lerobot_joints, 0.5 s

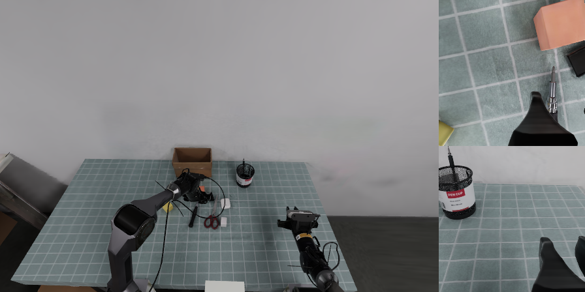R joints 0 57 -9 1 -24 0, 287 -293 143, 94 -2 -35, 0 -100 4, 23. L joints -28 109 -77 4 48 -21, 372 105 47, 21 -6 -98, -18 -98 3, 40. Camera -108 7 917, 69 0 -72, 2 -100 2
{"right_j1.pos": 0.3, "right_j2.pos": 57.1, "right_j3.pos": -9.0, "right_j4.pos": 0.6, "right_j5.pos": -23.9, "right_j6.pos": -0.5, "right_grip.pos": 23, "left_j1.pos": -27.7, "left_j2.pos": 109.2, "left_j3.pos": -76.9, "left_j4.pos": 4.4, "left_j5.pos": 47.9, "left_j6.pos": -21.0, "left_grip.pos": 40}

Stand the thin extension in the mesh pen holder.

{"right_j1.pos": 0.3, "right_j2.pos": 57.1, "right_j3.pos": -9.0, "right_j4.pos": 0.7, "right_j5.pos": -23.9, "right_j6.pos": -0.6, "right_grip.pos": 24, "left_j1.pos": -28.2, "left_j2.pos": 112.9, "left_j3.pos": -77.4, "left_j4.pos": 4.7, "left_j5.pos": 47.9, "left_j6.pos": -21.7, "left_grip.pos": 39}
